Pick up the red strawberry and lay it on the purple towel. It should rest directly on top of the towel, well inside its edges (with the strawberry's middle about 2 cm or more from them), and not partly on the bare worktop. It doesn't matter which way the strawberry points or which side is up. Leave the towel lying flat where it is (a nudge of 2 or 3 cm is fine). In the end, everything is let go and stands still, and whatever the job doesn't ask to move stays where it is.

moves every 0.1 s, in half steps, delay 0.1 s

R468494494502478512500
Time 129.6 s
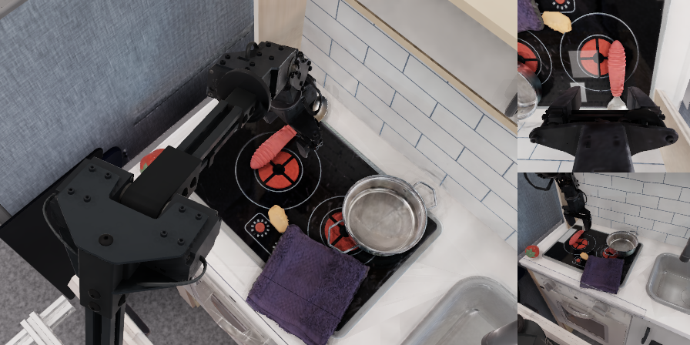C567 R518681345514599504432507573056

R442494484501456521500
R403492476500450523500
R376496471500448523500
R371498470500444525500
R380502471500444525500
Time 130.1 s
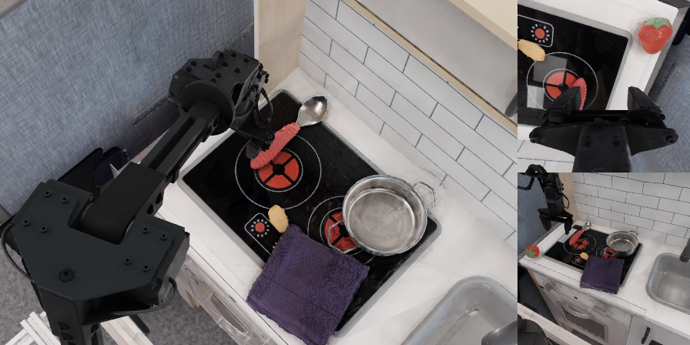C567 R496679342491599508411488544056

R415508474498466513500
R440512480498488501500
R470512487
R492506494
R503506497
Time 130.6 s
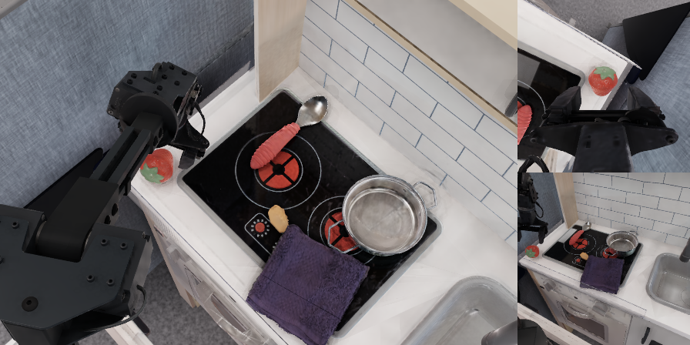C567 R478679338480598505405480524056

R503506497
R503506497
R504506499
R501506497
R503504497
R501504497
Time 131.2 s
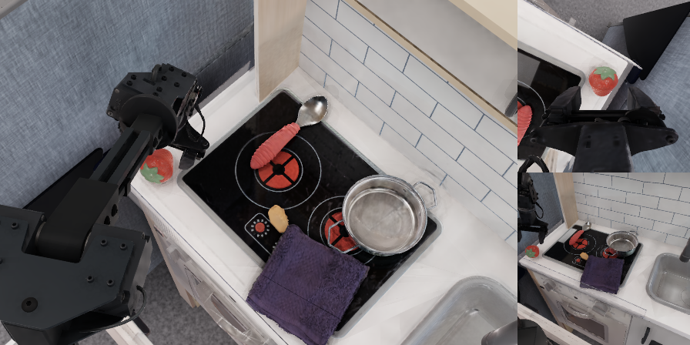C567 R478680338481598505405480524056

R500502500
hold
R496518499
R490540497
R489548498
R487548498
R489534499
